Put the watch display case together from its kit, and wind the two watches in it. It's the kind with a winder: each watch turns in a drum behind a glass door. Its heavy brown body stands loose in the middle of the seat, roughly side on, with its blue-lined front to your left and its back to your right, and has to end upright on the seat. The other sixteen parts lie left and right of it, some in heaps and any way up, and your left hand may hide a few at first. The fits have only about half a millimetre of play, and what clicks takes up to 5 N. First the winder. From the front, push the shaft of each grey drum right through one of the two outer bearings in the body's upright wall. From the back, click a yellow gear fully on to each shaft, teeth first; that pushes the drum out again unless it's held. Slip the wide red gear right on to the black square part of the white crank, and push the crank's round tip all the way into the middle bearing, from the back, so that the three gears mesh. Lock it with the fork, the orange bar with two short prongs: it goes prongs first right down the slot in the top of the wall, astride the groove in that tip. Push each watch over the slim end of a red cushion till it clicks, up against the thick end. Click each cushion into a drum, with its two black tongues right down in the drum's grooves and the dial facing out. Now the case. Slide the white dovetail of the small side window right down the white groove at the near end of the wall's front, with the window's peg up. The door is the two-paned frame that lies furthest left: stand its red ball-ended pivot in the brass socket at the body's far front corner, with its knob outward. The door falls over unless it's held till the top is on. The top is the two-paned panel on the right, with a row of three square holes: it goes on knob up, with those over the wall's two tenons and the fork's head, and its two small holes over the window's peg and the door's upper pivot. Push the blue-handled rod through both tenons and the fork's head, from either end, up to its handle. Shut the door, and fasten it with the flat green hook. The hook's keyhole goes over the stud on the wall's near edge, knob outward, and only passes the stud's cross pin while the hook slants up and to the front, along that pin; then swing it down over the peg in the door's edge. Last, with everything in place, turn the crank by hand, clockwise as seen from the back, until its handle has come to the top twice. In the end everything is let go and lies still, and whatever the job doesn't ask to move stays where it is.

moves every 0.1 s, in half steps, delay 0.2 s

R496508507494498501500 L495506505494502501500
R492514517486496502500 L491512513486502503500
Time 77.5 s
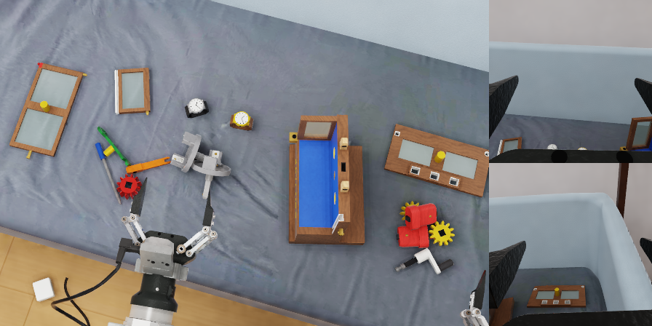C571 R604760297525501597597503475098e560732142 L479758334517492598599499483098e426734185

R487518528478494502500e572498498 L483512521479504507500e432486532
R482520535472494503500e588502505 L482514525475506508500e420484541
R472524542468488502500 L485516529472510511500
R471522547468488502500 L479518532470510512500
R475522550468490502500 L474512537470508512500
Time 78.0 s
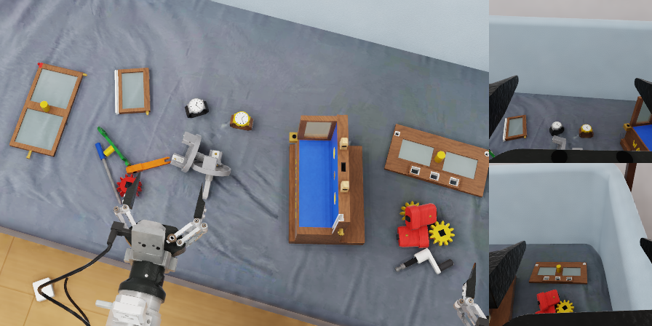C571 R601767302521522595598501478098e570733144 L475764338520511597598500480098e417733190

R476520552468490504500 L474512537470508512500
R478520551468490504500 L475510539471508509500
R478518553468490502500e567558594 L473512540470508512500
R478518553468490502500e693498616 L473514540470508512500
R479520555468490502500 L473510542472508511500
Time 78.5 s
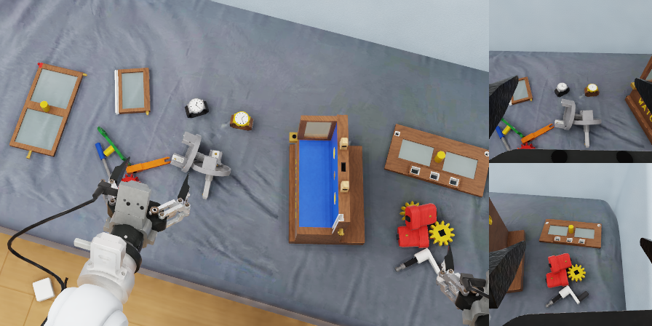C571 R595777312512553584599500486098e585742159 L469772346524543587596502473098e406733202

R485538545460486496500e761402673 L472516542470506512500e447496608
R492540541459486494500e701400682 L472516542472506511500e400438641
R510520531475490490500e618426625 L481506530484506510500
R516504531485494491500 L479510524484506510500
R495514522485496500500 L486518518479506507500e439416602
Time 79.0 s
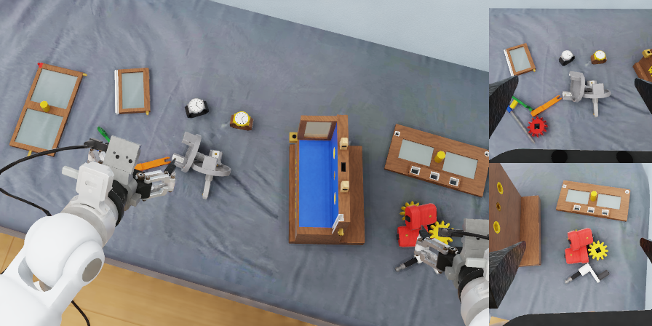C571 R588784322503575566600502494098e627734191 L463777354524567570594501467098e393730226

R498510525487496499500e535464572 L476512529482506511500e446410603
R502504516493498498500e531462548 L484506517492504508500
R507500513495498497500 L487506514493502506500
R501506506494498500500 L492510508490502502500e487460545
R500506508494500500500 L487506516491502504500e484450551
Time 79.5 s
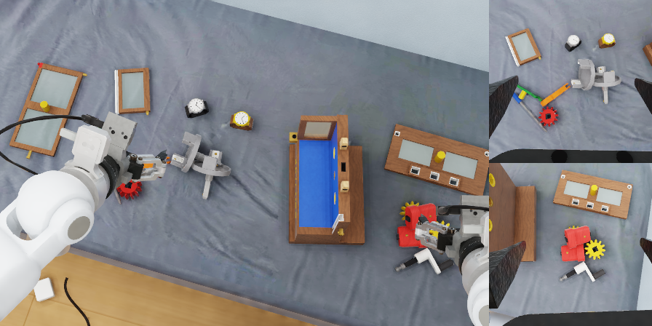C571 R588787326501582557600500497098e636725207 L460781357523578558593500463098e382713247

R496506509494500500500e514476531 L486506516491502506500
R498502507e519468526 L487508514491502506500
R507498504 L489506513491502504500e491454548
R506500500 L490504511493502504500e491452539
Re510482506 L492498510
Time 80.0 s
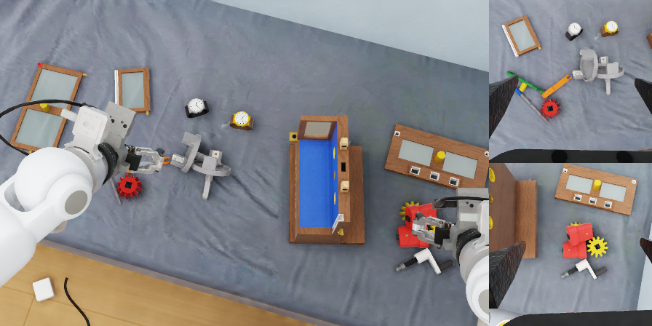C571 R587788328501584554600500498098e638722213 L459783359522583551592499461098e380707255

Re510482506 L497500503
hold
hold
hold
hold
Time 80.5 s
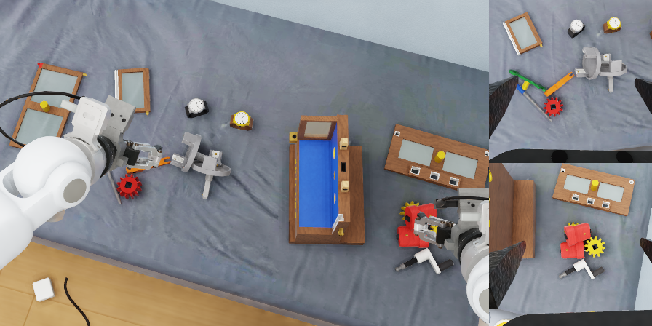C571 R588788328502584554600500497098e640719214 L458783361521584550592500461098e379701260

R502520500500492498500
R506540500499486496500
R513564495496480493469
R512576491496478491469e512474514
R512566489496482491477e513470519
R512560482493480489494
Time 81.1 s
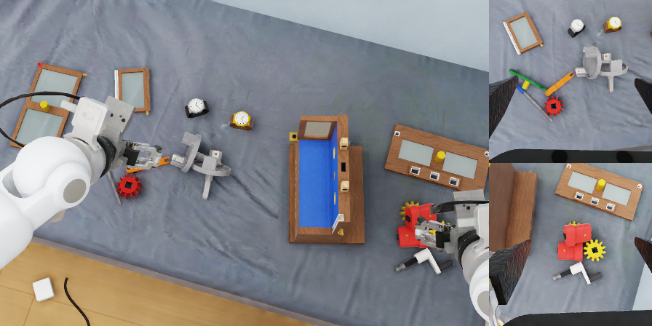C571 R588796328498584554600497509082e640718213 L457783361521584550592500461098e379701260

R509564477489474490500
R506556476490480492500
R505550472487480491500e507480527
R496554462485474489500e507476535
R501538473489482490500
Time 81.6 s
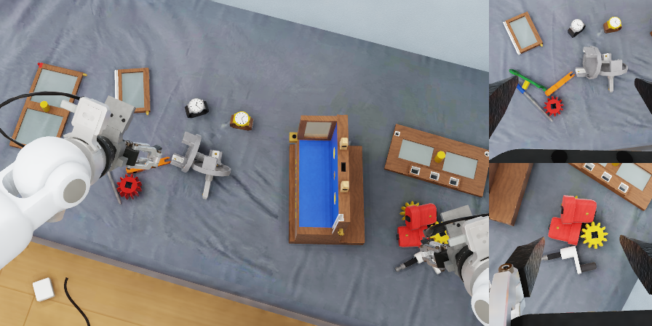C571 R590811323494588547595491528068e642714217 L457783361521584550592500461098e379701260

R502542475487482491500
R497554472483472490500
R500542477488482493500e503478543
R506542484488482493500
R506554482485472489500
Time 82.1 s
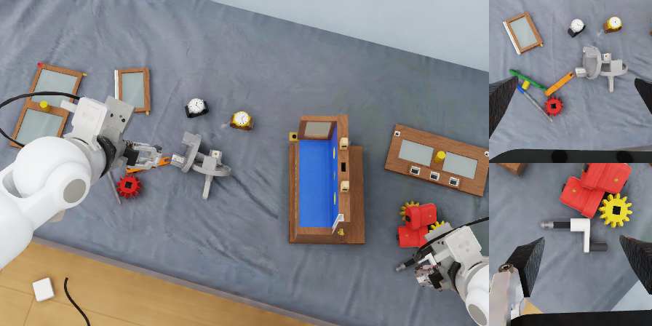C571 R589823315493594534587489548068e642711224 L457783361521584550592500461098e379701260

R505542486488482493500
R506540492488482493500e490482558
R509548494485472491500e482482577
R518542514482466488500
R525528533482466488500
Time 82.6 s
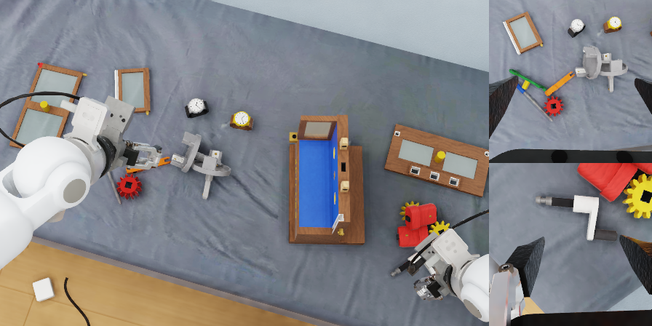C571 R590834311494597522576490565068e641708237 L457783361521584550592500461098e379701260

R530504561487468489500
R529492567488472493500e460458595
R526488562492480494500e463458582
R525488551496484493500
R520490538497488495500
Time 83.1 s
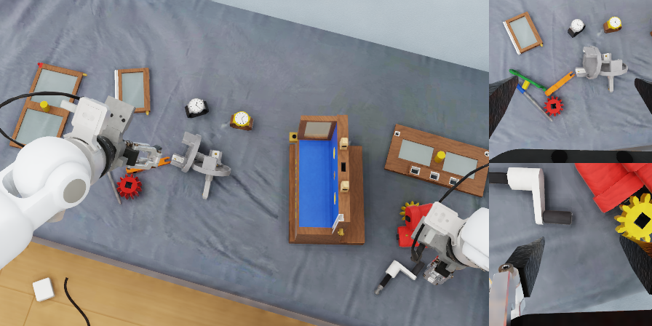C571 R594839319496600506555497584068e633702257 L457783361521584550592500461098e379701260

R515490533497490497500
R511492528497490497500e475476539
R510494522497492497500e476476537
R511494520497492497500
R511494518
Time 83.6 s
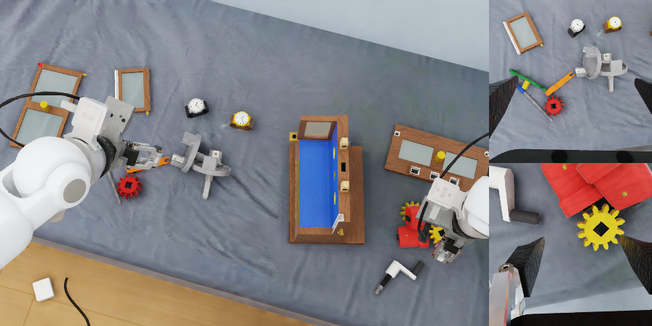C571 R598837327498600502546499589068e627697267 L457783361521584550592500461098e379701260

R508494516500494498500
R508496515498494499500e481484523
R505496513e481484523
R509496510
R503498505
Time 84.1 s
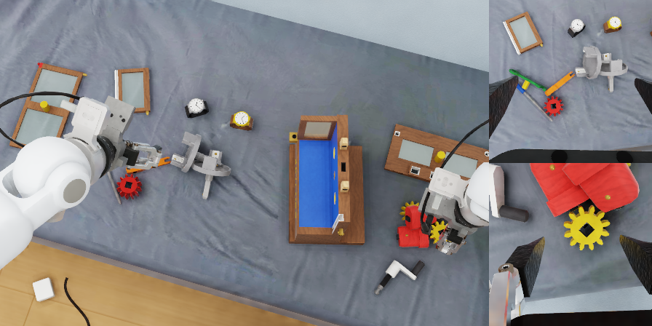C571 R599836331499600500542500591068e623694272 L457783361521584550592500461098e379701260

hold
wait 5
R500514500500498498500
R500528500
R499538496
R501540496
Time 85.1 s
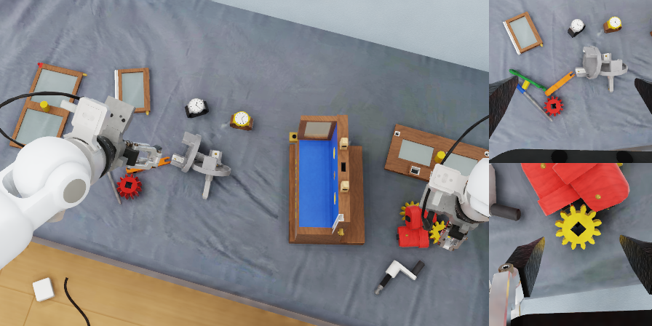C571 R600837332500600500542500591068e622694274 L457783361521584550592500461098e379701260

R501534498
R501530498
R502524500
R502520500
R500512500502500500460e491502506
